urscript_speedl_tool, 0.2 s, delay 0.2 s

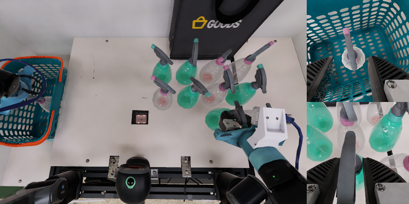R 244 429 78, 5 71 70, 100 1 -8, 31. L -480 486 173, -52 83 19, 31 -1 95, 49. Camera 583, -1 96 28, 100 1 0

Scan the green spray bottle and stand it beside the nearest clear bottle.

speedl(in_tool([0.000, 0.000, 0.000, 0.00, 0.00, 0.00]), a=5) # right
rq_move(254) # right
speedl(in_tool([0.004, -0.001, 0.005, -0.01, -0.01, -0.02]), a=5) # left
rq_move(121) # left
